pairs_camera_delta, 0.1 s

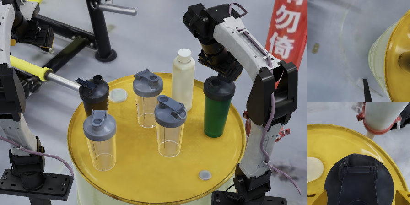R 200 -94 1243, 33 39 86, 72 49 -50, 59. L -360 -173 1248, 6 32 95, 99 8 -9, 94. Camera 1043, 0 -73 -69

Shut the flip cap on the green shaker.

R: position x=-2 y=+1 z=+8 rotation rx=-1.5 ry=-0.1 rz=-0.8 grip=+1 | L: position x=+0 y=+0 z=+0
